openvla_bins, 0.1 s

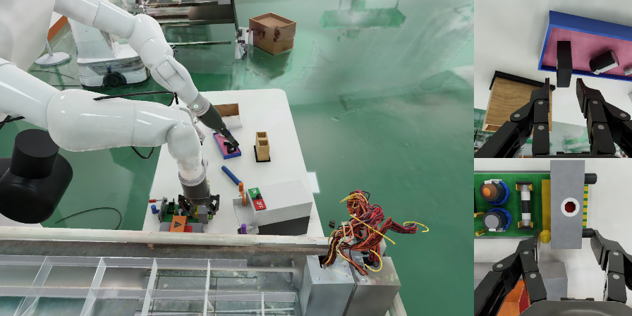R -106 179 1095, 5 58 82, 100 -1 -5, 54. L -12 -61 1354, 46 47 75, -53 -54 66, 29. Camera 876, -1 -77 -64

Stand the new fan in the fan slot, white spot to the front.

128 128 128 128 128 128 106 128 130 130 128 128 128 73
